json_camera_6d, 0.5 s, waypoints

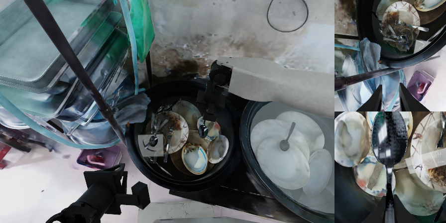R 160 10 686, -4 66 75, -97 -20 12, 10. L -119 155 437, 22 -23 95, 14 97 20, 21. Base. Head -3 60. Camera 1511, 0 -49 -87
{"right": {"position": [0.160, 0.010, 0.686], "rotation": [-0.228, 0.723, -0.652, -0.973, -0.199, 0.119], "gripper": 0.010}, "left": {"position": [-0.119, 0.155, 0.437], "rotation": [0.965, -0.084, -0.249, 0.137, 0.969, 0.204], "gripper": 0.021}, "base": [0.000, 0.000, 0.000], "head": [-0.051, 1.049]}

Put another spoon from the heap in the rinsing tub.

{"right": {"position": [0.192, 0.009, 0.679], "rotation": [-0.276, 0.713, -0.645, -0.959, -0.247, 0.137], "gripper": 0.003}, "left": {"position": [-0.119, 0.155, 0.438], "rotation": [0.965, -0.084, -0.250, 0.137, 0.969, 0.203], "gripper": 0.022}, "base": [0.000, 0.000, 0.002], "head": [-0.048, 1.049]}
